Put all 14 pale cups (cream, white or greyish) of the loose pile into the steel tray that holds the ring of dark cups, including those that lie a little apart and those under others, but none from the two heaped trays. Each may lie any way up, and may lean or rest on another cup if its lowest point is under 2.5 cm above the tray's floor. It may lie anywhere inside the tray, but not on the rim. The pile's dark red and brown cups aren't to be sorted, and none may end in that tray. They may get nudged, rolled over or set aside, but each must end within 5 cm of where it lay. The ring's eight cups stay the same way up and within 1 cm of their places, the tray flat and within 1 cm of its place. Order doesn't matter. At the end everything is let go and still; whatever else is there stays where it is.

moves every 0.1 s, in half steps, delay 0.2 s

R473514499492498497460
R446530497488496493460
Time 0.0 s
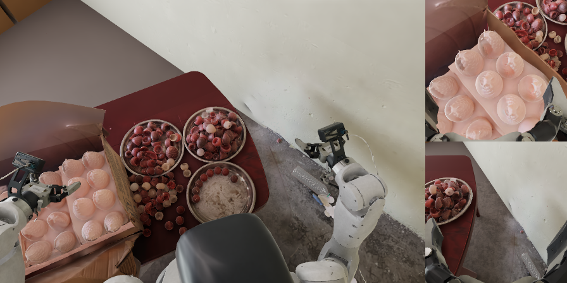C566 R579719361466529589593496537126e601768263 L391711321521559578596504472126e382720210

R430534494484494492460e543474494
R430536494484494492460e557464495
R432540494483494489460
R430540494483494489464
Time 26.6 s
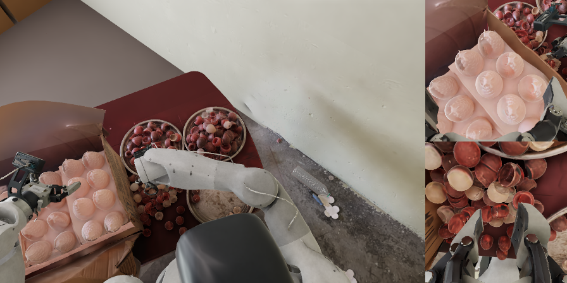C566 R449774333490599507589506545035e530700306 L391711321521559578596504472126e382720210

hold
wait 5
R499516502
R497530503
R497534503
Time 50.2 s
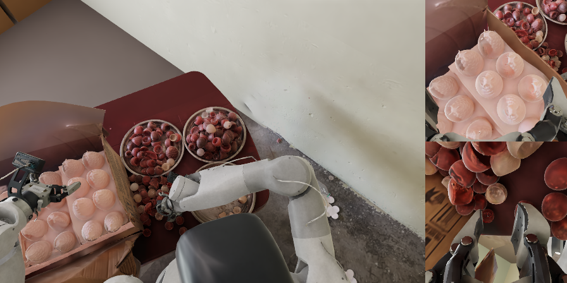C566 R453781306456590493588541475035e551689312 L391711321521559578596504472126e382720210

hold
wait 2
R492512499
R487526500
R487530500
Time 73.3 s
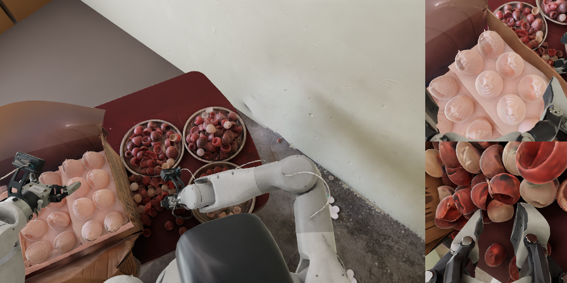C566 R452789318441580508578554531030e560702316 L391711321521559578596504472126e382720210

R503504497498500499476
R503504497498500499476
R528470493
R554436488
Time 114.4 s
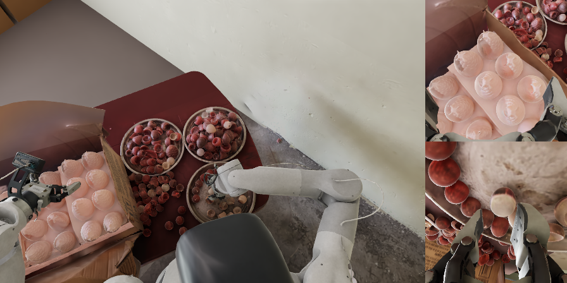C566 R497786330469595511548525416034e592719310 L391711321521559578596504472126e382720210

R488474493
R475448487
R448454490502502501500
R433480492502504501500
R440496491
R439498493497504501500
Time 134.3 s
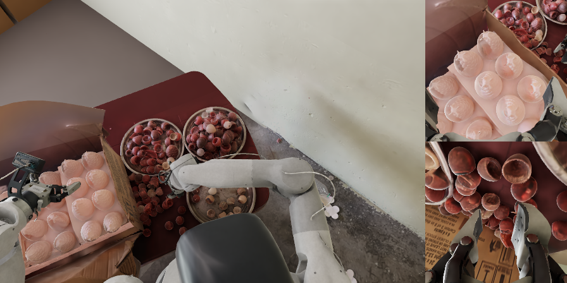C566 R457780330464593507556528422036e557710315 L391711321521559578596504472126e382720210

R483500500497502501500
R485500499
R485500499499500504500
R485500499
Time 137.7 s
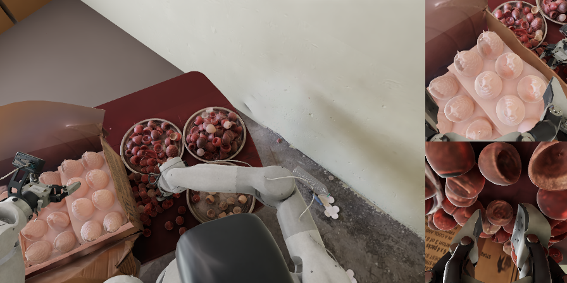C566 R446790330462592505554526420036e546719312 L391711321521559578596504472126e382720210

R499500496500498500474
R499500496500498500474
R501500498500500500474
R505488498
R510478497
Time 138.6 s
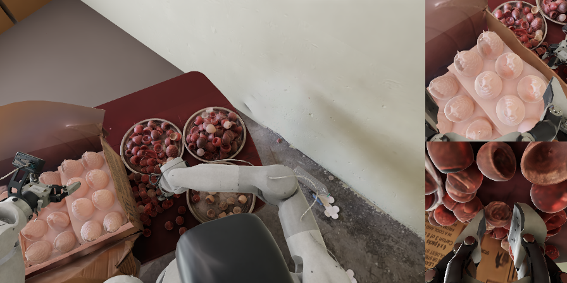C566 R447789329462592505554527420027e548718313 L391711321521559578596504472126e382720210

R499496502
R499496502
R499496502
hold
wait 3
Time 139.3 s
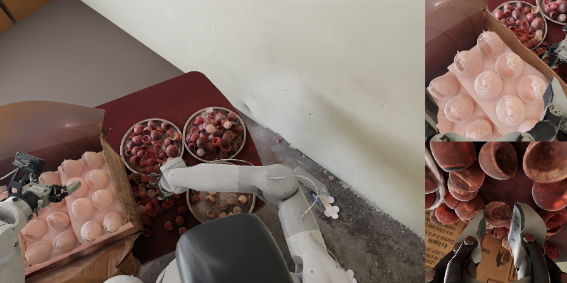C566 R447788330461592506554527420027e547718313 L391711321521559578596504472126e382720210

R507502505502494488490
R516502508507488475490
R509500510507492481490
R507502509506494485490
R514506509505492481490
R512504507506492479490
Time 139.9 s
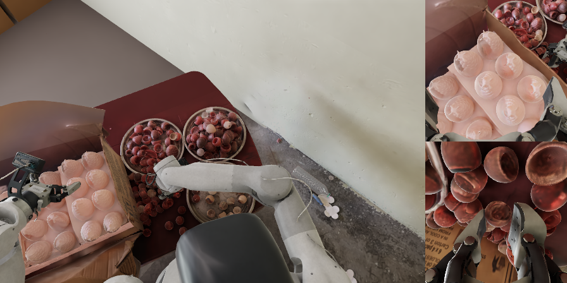C566 R449788331472596507561523424027e542715312 L391711321521559578596504472126e382720210

R508502507505496487490
R506506507505494487490
R509510505505492481490
R507510505506490479490
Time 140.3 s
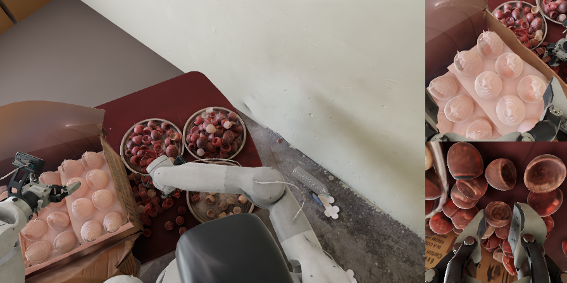C566 R451788332483598509567518428027e537713310 L391711321521559578596504472126e382720210

R504506506505494487490
R502504505
hold
hold
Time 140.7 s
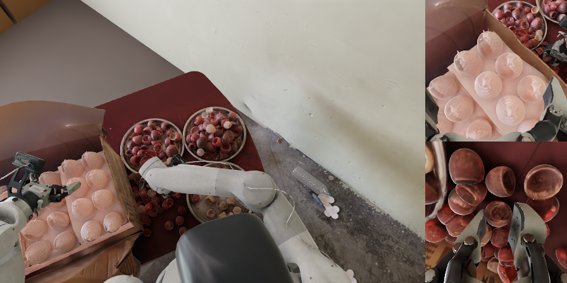C566 R452790333493599511572512432027e531713307 L391711321521559578596504472126e382720210

hold
R500502500500500500514
R500500500500500500509
R500500500500500500507
hold
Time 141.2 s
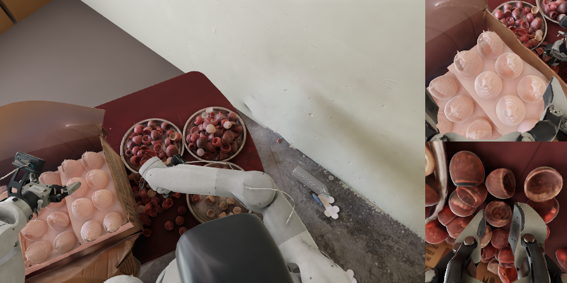C566 R452790333493599511572512432031e531712307 L391711321521559578596504472126e382720210

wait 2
R501472496501492503500
R501444492502486507500
R496448494502474511500
R492468493502464513500
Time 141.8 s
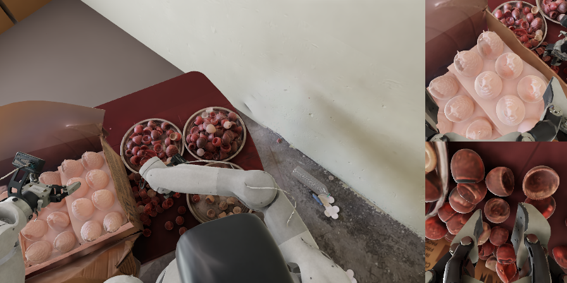C566 R453787332492599511574513434035e533711308 L391711321521559578596504472126e382720210

R490484492501464515500
R487486489501464515500
R491490495503462514500e518444504
R493494502506462513500
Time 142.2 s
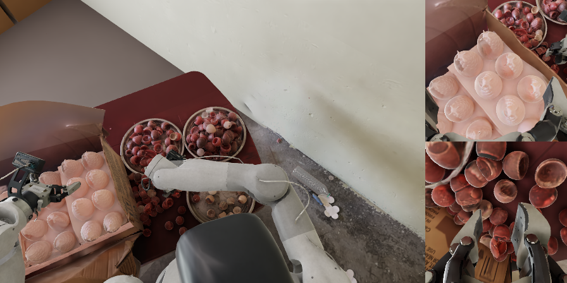C566 R450781331479597509586522453035e540708311 L391711321521559578596504472126e382720210

R491498501504464512500
R486500491500466513500e508486501
R490500492499480508500e497470497
R497500503504482506500
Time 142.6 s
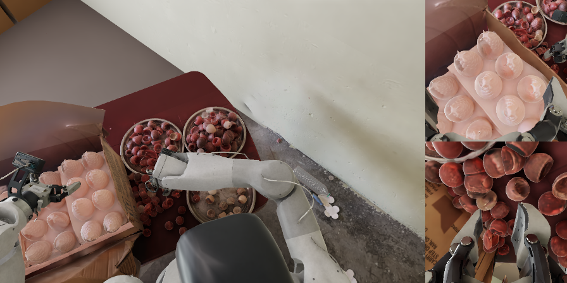C566 R447780330468595504592533479035e543702312 L391711321521559578596504472126e382720210

R492500499504476508500
R491500497502476507500
R492502499501478509500e494478493
R490502498503476510500e493480495
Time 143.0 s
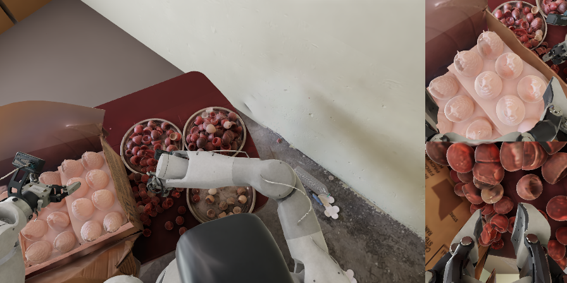C566 R445780329462592499592538494035e543698312 L391711321521559578596504472126e382720210

R497504503504476506500
R497502503501488504500
hold
hold
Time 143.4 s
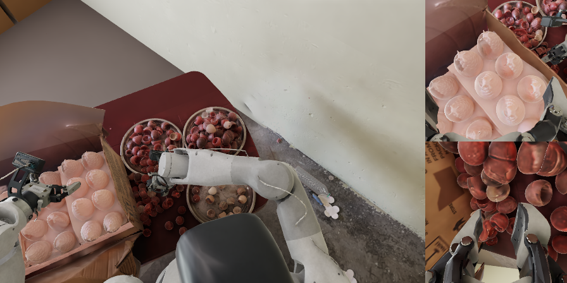C566 R443780328457590493590543509035e542696311 L391711321521559578596504472126e382720210

hold
R492514499490496498500
R485528499482496496500
R486532503482498496500
R492518504491498497500
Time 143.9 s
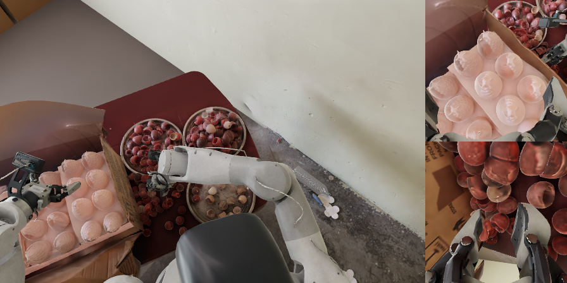C566 R442782328458590488590543509035e540698310 L391711321521559578596504472126e382720210

R494514504
R492516499
R493518495e497522501
R493514495e501522503
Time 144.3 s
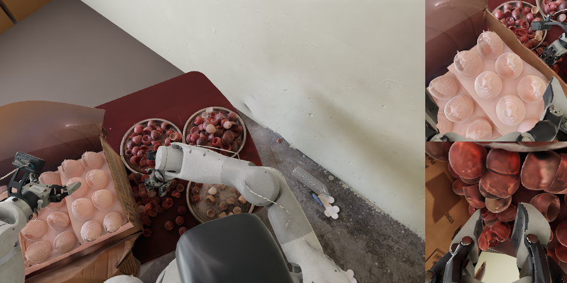C566 R440786329460590482590542507035e534702309 L391711321521559578596504472126e382720210

R492508493
R493508495
R492510497
R492510497
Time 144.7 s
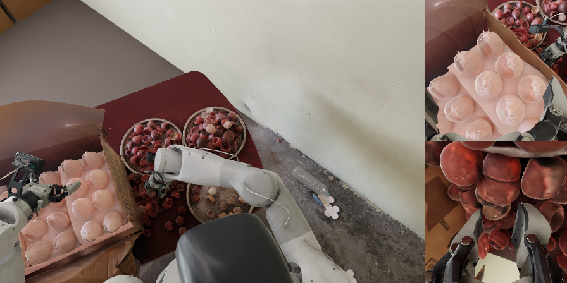C566 R440789328460590482590542508035e534706308 L391711321521559578596504472126e382720210

R497506497
hold
hold
hold
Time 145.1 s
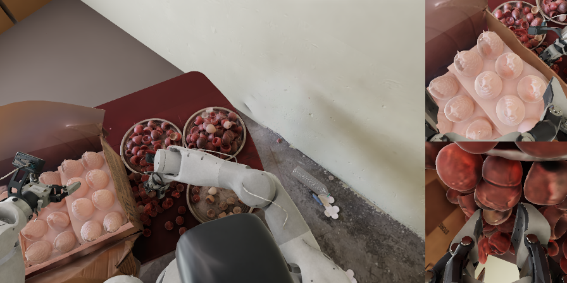C566 R439790328460590482590542507035e533707308 L391711321521559578596504472126e382720210

R498500499499500502465
R498500499499500502465
R502500501500500500472
R502500501500500500472
R500500500500500500472
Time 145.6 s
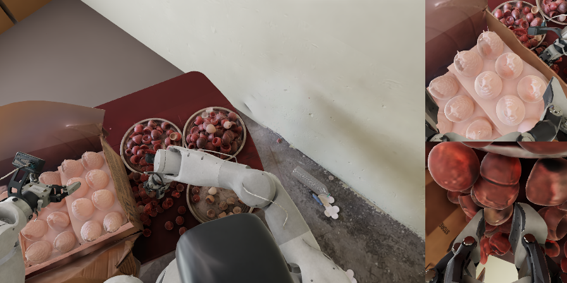C566 R438790328459590482590543507029e533707308 L391711321521559578596504472126e382720210

R517462506
R536424513
R524436515
R507474505
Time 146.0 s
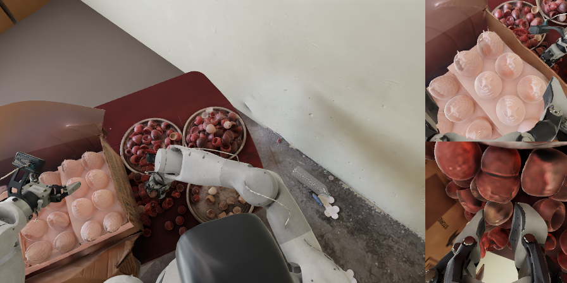C566 R441786328460590482590542507029e535705309 L391711321521559578596504472126e382720210

R498498493
R499498496
hold
hold
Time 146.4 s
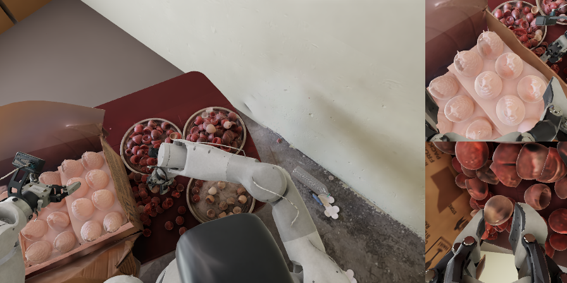C566 R443781330459590483590542508029e538700310 L391711321521559578596504472126e382720210

hold
hold
R525484494503494499490
R551470489504488495490
R550468491504486495490
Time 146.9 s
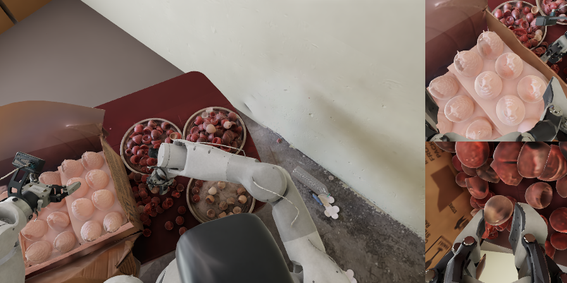C566 R444780329460590482590542508029e539699310 L391711321521559578596504472126e382720210

R552484481507480494490
R563498472507474492490
R563502474505476491490
R563502474505476491490
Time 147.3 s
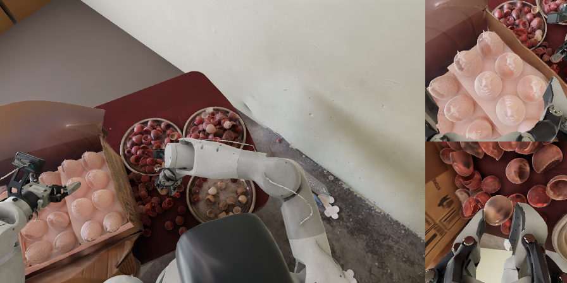C566 R454776326465592480590539520029e547692311 L391711321521559578596504472126e382720210

R566502471508472490490
R561502473508474490490
R561502473508476490490
R568502472508474490490e535478498
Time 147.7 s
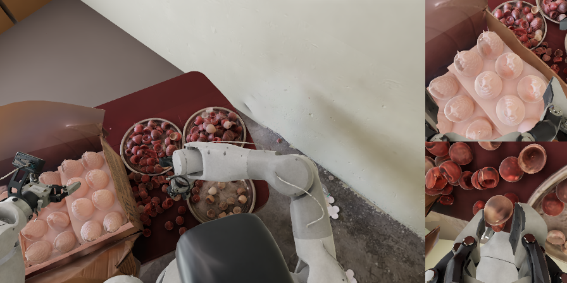C566 R466776320474594479587532538029e553685311 L391711321521559578596504472126e382720210

R563502474505476491490e535484498
R561500478503474492490
R564502483505472491490
R564504489507478492490
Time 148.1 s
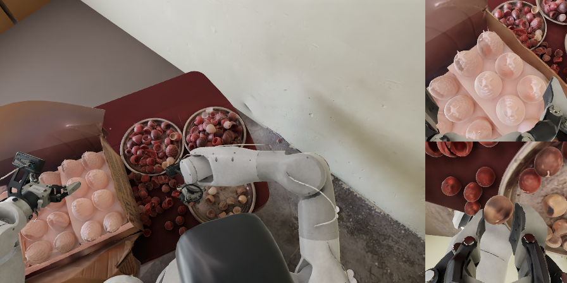C566 R479776315484597480580525554029e559681310 L391711321521559578596504472126e382720210

R536504494504488495490
R517518495501492496490
R508532496501492496490
R507536494501492496490e494524511
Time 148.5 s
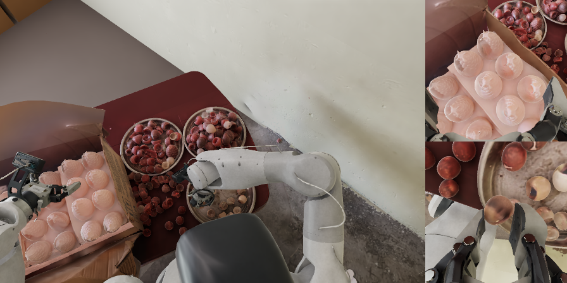C566 R488776313490598481573520565029e562677309 L391711321521559578596504472126e382720210

R503530497501494496490e497524509
R500522494
R499516496500496500490
R501516498
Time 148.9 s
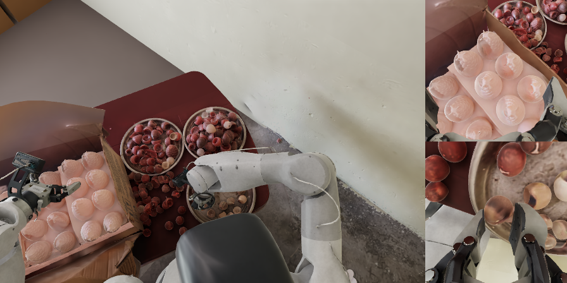C566 R489782312493598482571518568029e561680310 L391711321521559578596504472126e382720210

R503516499501496498490
R503516497
R503514499
R503512499503498499490
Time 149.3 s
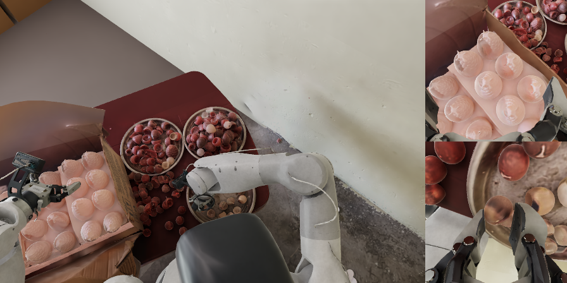C566 R488785312494598482570517570029e560682311 L391711321521559578596504472126e382720210

R502508501
R503506499
R502504501
R502504501
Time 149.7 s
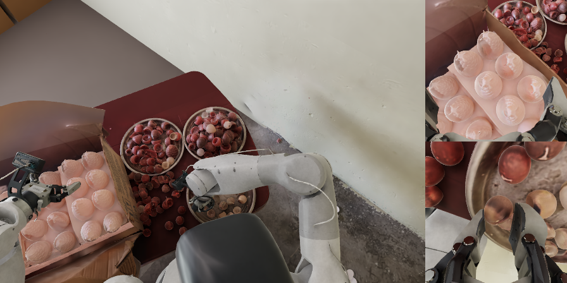C566 R489786312494598483569516570029e559682311 L391711321521559578596504472126e382720210

R502504501
R502504501
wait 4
R500500500500500500514
R500500500500500500512
R500500500500500500511
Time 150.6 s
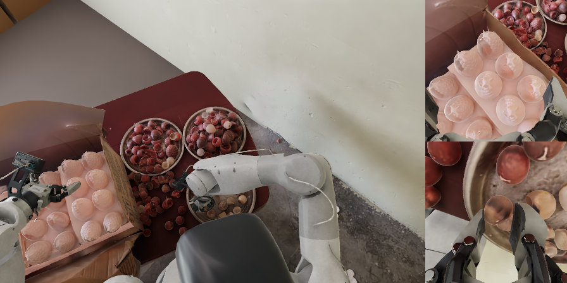C566 R489787312495598483569516571029e559682311 L391711321521559578596504472126e382720210

hold
hold
hold
hold
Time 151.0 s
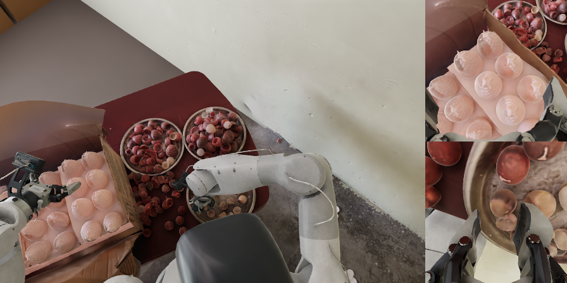C566 R489787312495598483569516571040e559682311 L391711321521559578596504472126e382720210

R501466504499506502500
R498434510499512502500
R479438511499524502500
R462462505499534502500
R453482500499536502500e491518507
R448490496499536504500e486524508
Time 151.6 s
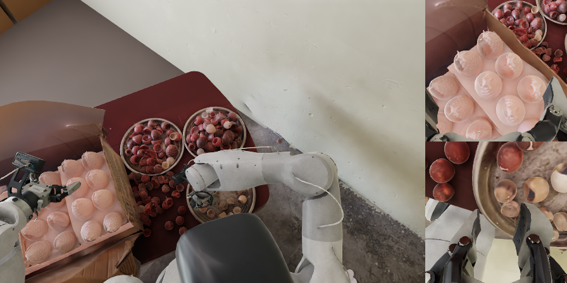C566 R487778313492598483578517561040e561679310 L391711321521559578596504472126e382720210

R445494493497536503500
R448496496497536503500
R448496496497536503500
R449498494497536503500e470512500
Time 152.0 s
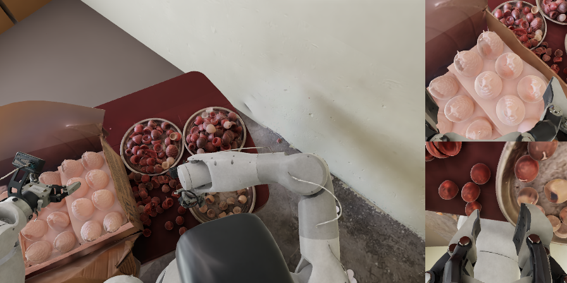C566 R477776313487598486591518538040e558683311 L391711321521559578596504472126e382720210

R445496493497534503500e465504496
R452498502500534500500
R451496499499536502500
R450496497499536502500e457486484
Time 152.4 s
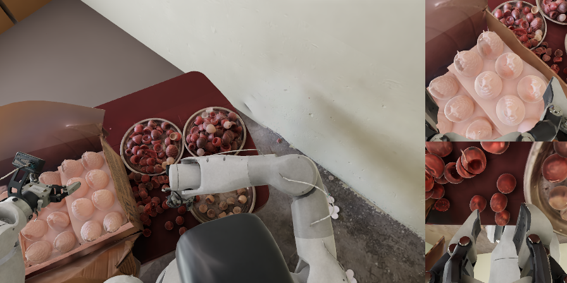C566 R467776313482598488597520512040e552686311 L391711321521559578596504472126e382720210

R449496499499534502500e451476478
R453498506502536501500
R454498504502536501500
R452498502500536500500
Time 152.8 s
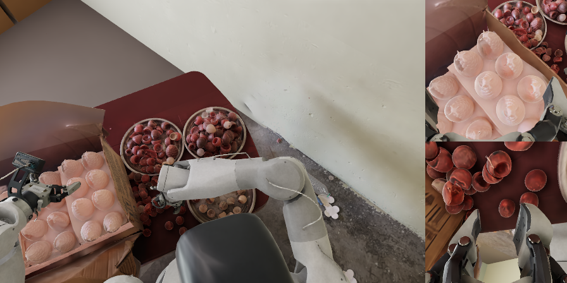C566 R457775312478597492597521486040e544685309 L391711321521559578596504472126e382720210

R471498502500520500500
R477498504502516501500
R473498505499522502500
R470498500499522502500
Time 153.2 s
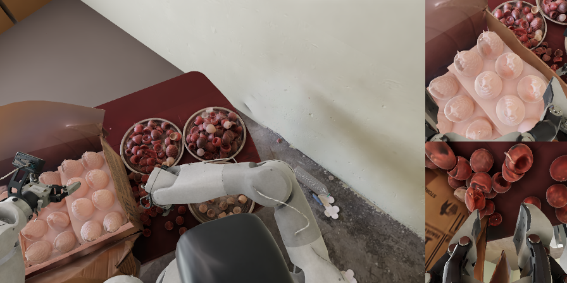C566 R449775312476597496592521467040e536683305 L391711321521559578596504472126e382720210

R482498502500514500500
R487498502500510500500
R484498503500512500500e498528510
R485498501500510500500e502536513
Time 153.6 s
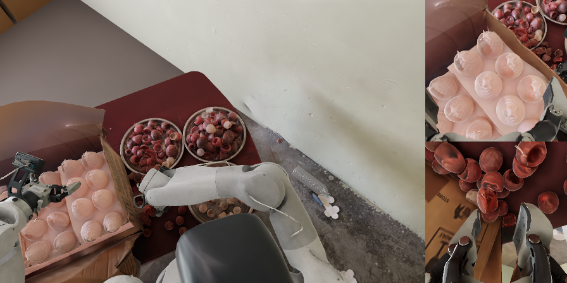C566 R445775311475597499587522455040e533684303 L391711321521559578596504472126e382720210

R481498489494508504500
R484498492497510503500
R486498497499510502500
R486498497500508500500e500538511
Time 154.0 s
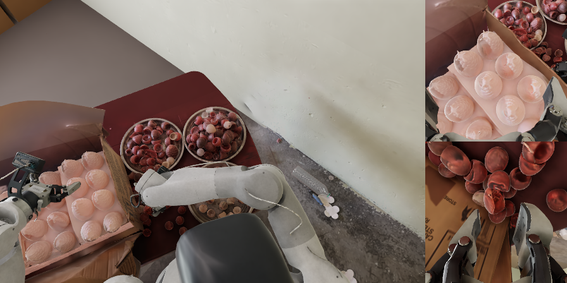C566 R442775312475597501583522449040e532688305 L391711321521559578596504472126e382720210

R491496501e506546517
R491498490494502504500
R496498494
hold
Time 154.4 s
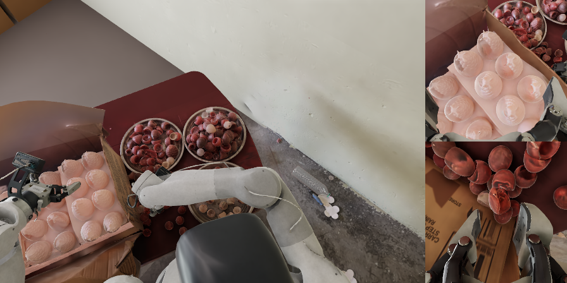C566 R440775312475597503581522445040e532693306 L391711321521559578596504472126e382720210

R497498497
R499496497
R499498497
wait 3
R496512499
R492524497
R494528498
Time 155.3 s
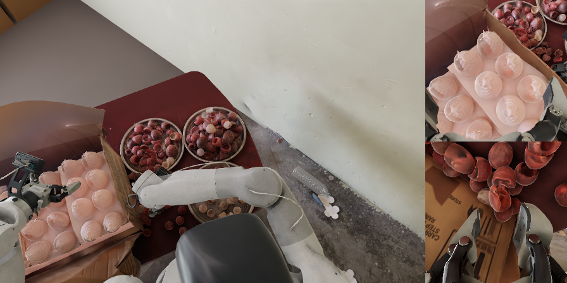C566 R440775312474597502580523445040e532694306 L391711321521559578596504472126e382720210

R496524501e498546506
R499516502e502546507
R496512494
R496512499
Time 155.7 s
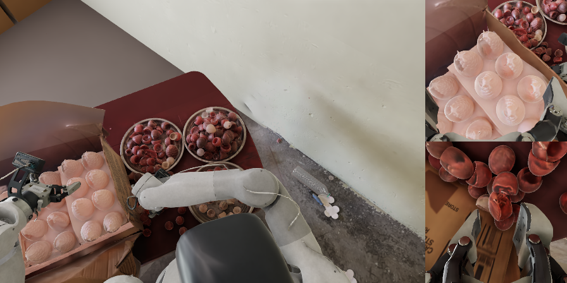C566 R439780312475597503581523445040e531699306 L391711321521559578596504472126e382720210

R497512501
R499514502
R499514502e497528501
R499514502e497530501
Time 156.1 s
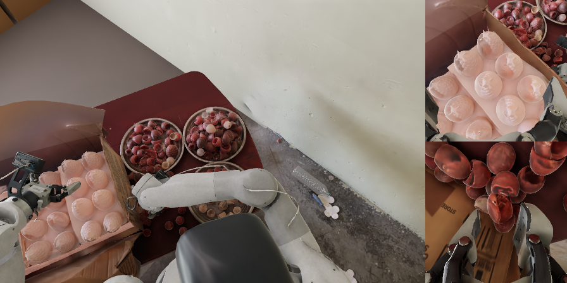C566 R438781311474597502580523445040e531703307 L391711321521559578596504472126e382720210

R497508497
hold
hold
hold
